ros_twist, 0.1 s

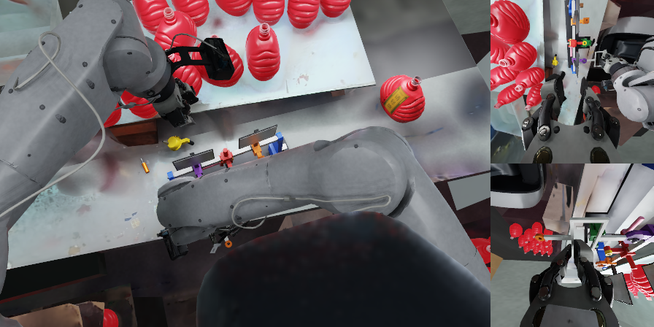R 337 33 150, 6 -25 -97, 99 16 2, 4. L 494 59 390, 0 -24 -97, -99 -10 3, 26. Camera 163 35 1042, 31 -8 -95, -26 -97 0

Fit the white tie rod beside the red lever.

right_twist: {linear: {x: 0.012, y: -0.028, z: -0.002}, angular: {x: 0.04, y: -0.06, z: 0.29}}
right_gripper: {position: 0.000}
left_twist: {linear: {x: 0.000, y: 0.000, z: 0.000}, angular: {x: 0.00, y: 0.00, z: 0.00}}
left_gripper: {position: 0.027}
